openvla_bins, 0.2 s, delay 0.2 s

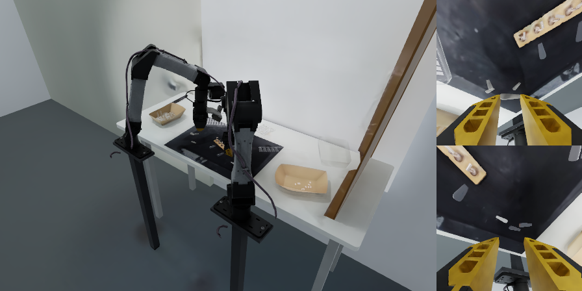R 76 33 1177, 10 82 57, 98 0 -17, 37. L -86 -85 1332, -7 85 53, 8 53 -84, 29. Camera 777, -1 -81 -58

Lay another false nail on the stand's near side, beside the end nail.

129 140 136 127 145 146 99 147 130 126 122 150 142 70
